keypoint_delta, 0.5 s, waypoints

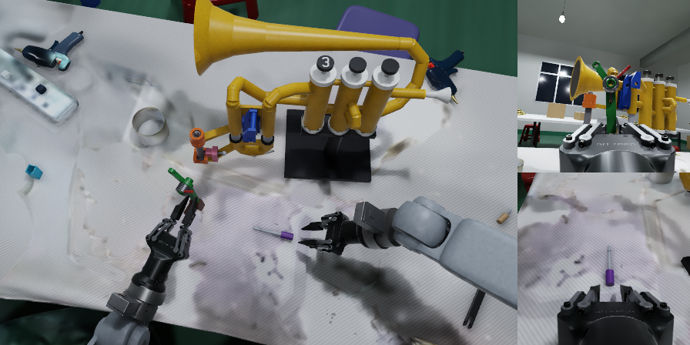R 104 1001 299, -66 74 16, 26 1 97, 31. L -138 842 326, 43 -27 86, 88 -9 -47, 16. Camera 1046, 0 91 42, 100 0 0

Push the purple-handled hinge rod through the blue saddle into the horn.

R474527507500500496502501505 L500500500486501508514498493
